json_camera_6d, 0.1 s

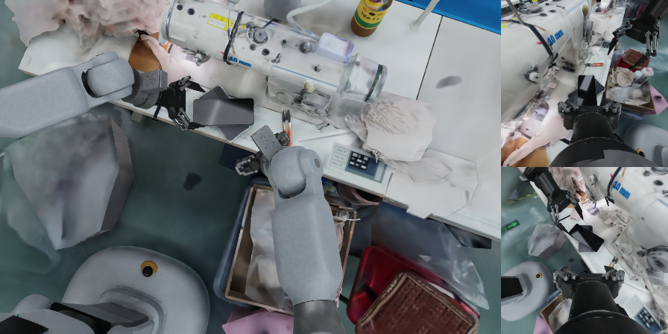R 11 -47 1129, -24 -20 95, 81 -58 8, 102. L -121 -151 1175, 60 11 79, 0 99 -14, 93. Camera 1211, 0 -15 -99
{"right": {"position": [0.011, -0.047, 1.129], "rotation": [-0.533, -0.791, -0.299, 0.812, -0.578, 0.083], "gripper": 0.102}, "left": {"position": [-0.121, -0.151, 1.175], "rotation": [0.798, -0.090, -0.596, 0.004, 0.990, -0.144], "gripper": 0.093}}

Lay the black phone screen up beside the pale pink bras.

{"right": {"position": [0.012, -0.047, 1.129], "rotation": [-0.534, -0.791, -0.298, 0.811, -0.579, 0.083], "gripper": 0.102}, "left": {"position": [-0.093, -0.155, 1.187], "rotation": [0.800, -0.103, -0.591, 0.019, 0.989, -0.147], "gripper": 0.092}}
